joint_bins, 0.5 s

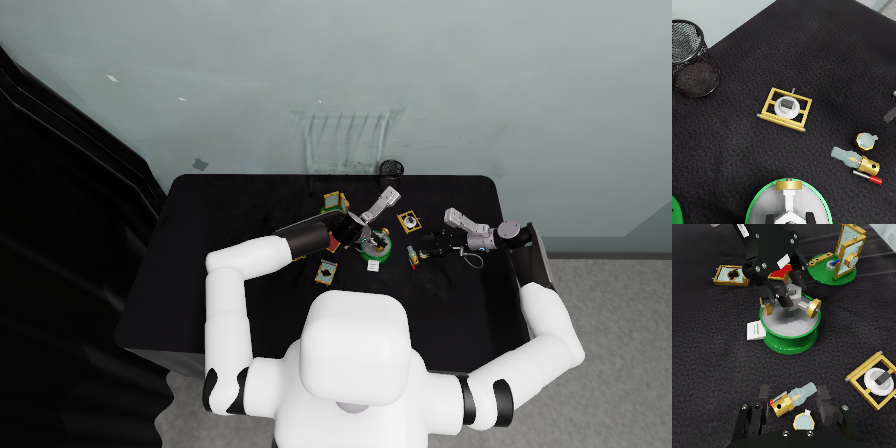R joints 47 50 -52 -62 33 -1 70, 489 -232 113, 16 80 -57, 98 -20 0, 44. L joints -74 18 91 -78 -96 43 24, 520 -77 95, 39 -39 -83, -71 -70 0, 30. Camera -100 23 1249, 50 3 -87, 5 -100 0

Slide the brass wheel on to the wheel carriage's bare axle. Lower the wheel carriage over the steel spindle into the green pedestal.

128 128 128 128 128 128 128 165 131 126 131 132 133 124 124 0
